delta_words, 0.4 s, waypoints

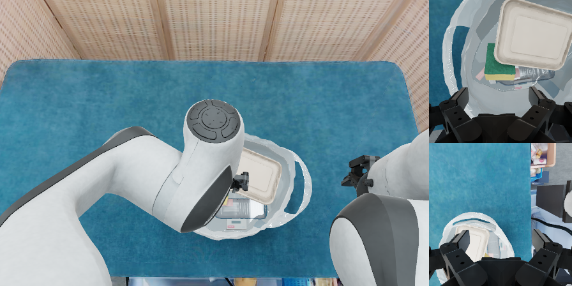R 248 534 93, 0 100 0, -8 0 -100, 85. L 4 660 168, 1 100 0, 99 -1 -16, 85. Camera 848, 0 92 38, 100 -1 0

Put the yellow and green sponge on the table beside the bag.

L right 1 down 106 near 1 cw 1
